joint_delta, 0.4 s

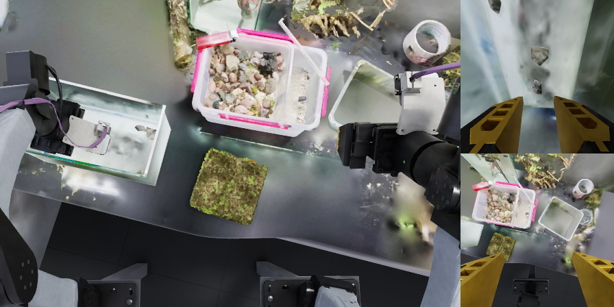R joints -12 76 98 -83 -6 -11, 272 -270 313, 49 1 -87, 2 -100 0, 93. L joints 8 104 71 -53 5 113, 338 263 52, 8 -7 -99, -96 26 -9, 41. Camera 134 -9 863, 20 -6 -98, -1 -100 6

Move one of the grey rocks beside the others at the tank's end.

L501501500516498491499
